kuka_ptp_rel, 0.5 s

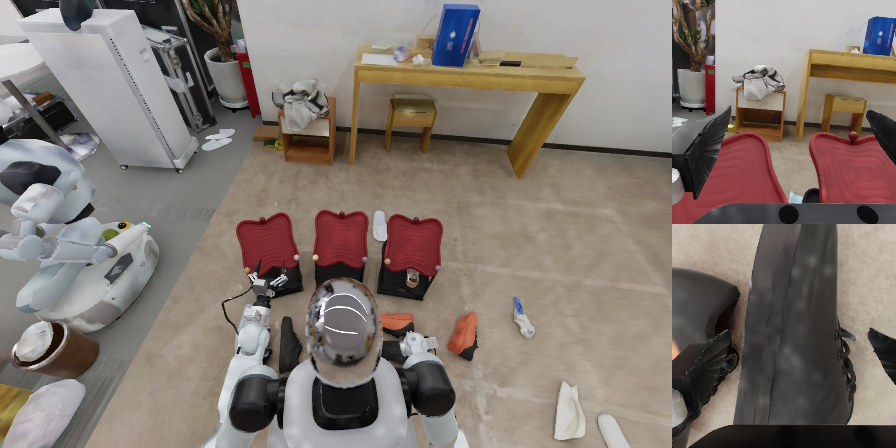R joints -82 73 33 96 91 -1 60, 265 -389 84, 22 -24 -95, -97 -13 -19, 93. L joints 82 -64 -34 -124 -30 -4 0, 500 235 597, 96 -18 19, -20 -98 7, 94. Camera -128 24 1557, 64 -4 -77, -7 -100 0

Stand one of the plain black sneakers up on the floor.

R: PTP_REL {A1 3.63, A2 -1.61, A3 -2.64, A4 -8.63, A5 1.50, A6 1.47, A7 -5.16}
